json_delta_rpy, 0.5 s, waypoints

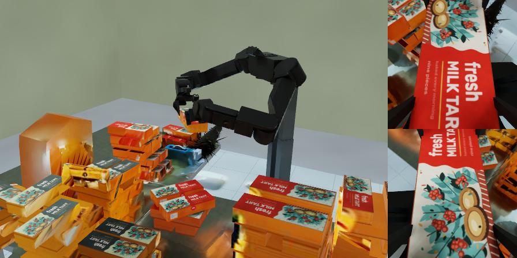R 428 -71 396, 8 65 -75, 99 -10 2, 83. L 435 72 392, -3 -70 -71, -100 4 0, 82. Camera 1048 1675 984, -33 -88 -34, -94 35 0

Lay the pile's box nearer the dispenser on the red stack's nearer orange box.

{"right": {"position": {"x": 0.1, "y": 0.1, "z": 0.4}, "rotation": {"roll": 0.1, "pitch": 0.0, "yaw": 0.1}, "grip": 1.00}, "left": {"position": {"x": -0.9, "y": 0.2, "z": 0.2}, "rotation": {"roll": 0.2, "pitch": 0.0, "yaw": 0.1}, "grip": 0.60}}
